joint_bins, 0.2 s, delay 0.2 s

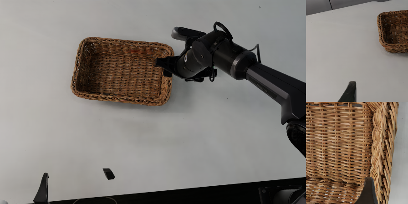R joints 32 116 -82 6 47 38, 368 -61 108, 13 21 -97, -18 -95 -24, 59. L joints -4 -1 -28 0 62 9, 109 300 285, 86 -6 -51, -15 -98 -13, 99. Camera 86 34 834, 27 -2 -96, -9 -100 0

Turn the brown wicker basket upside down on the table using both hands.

128 131 127 128 126 129 150 128 128 128 128 128 128 255
